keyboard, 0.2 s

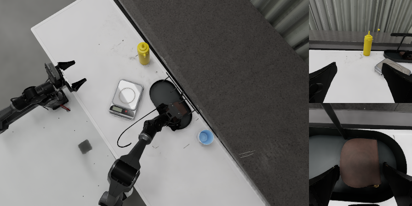R 98 1068 127, 47 81 35, 61 -1 -79, 99. L -366 921 316, 82 17 55, 56 0 -83, 100. Camera 1096, 0 98 17, 100 0 0

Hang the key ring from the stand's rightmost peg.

-
